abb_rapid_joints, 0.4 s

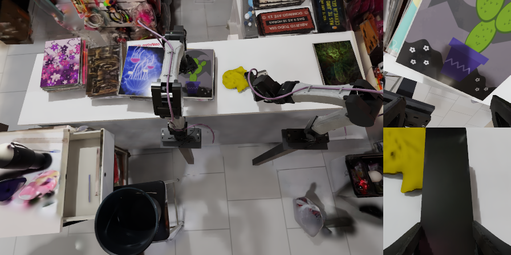R joints 57 83 41 -20 22 34, 223 -75 83, 54 17 -82, 30 -95 1, 41. L joints -3 87 77 -82 4 -33, 249 286 181, -3 -7 -100, 50 -86 4, 76. Camera -250 195 1048, 27 6 -96, 2 -100 -5
T_ROB_R: MoveAbsJ [57.4,83.0,41.2,-20.2,21.7,34.4], vmax, fine, tool0;
T_ROB_R: g_MoveTo 41.1;
T_ROB_L: MoveAbsJ [-2.9,86.7,76.7,-81.5,4.1,-32.7], vmax, fine, tool0;
T_ROB_L: g_MoveTo 76.3;

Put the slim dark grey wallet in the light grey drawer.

T_ROB_R: MoveAbsJ [58.2,84.7,45.8,-12.9,21.1,24.9], vmax, fine, tool0;
T_ROB_R: g_MoveTo 30.4;
T_ROB_L: MoveAbsJ [-13.8,91.0,82.3,-79.6,3.6,-48.0], vmax, fine, tool0;
T_ROB_L: g_MoveTo 76.9;
